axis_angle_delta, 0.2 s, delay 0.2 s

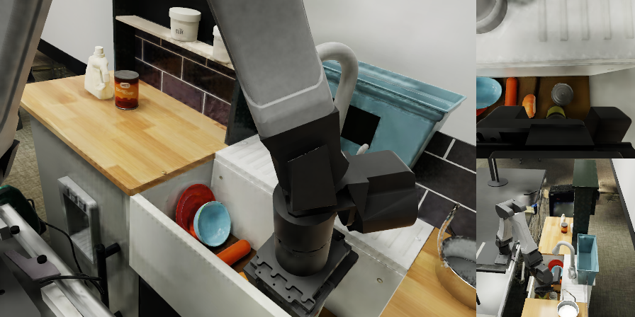R 251 -211 65, 38 1 -93, -3 -100 -3, 38. Camera -26 -315 442, 69 50 -52, 65 -74 15

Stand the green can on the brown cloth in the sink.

position: 0.8 -0.6 -1.1; rotation: -0.48 -0.74 0.47 2.3; gripper: 0.0
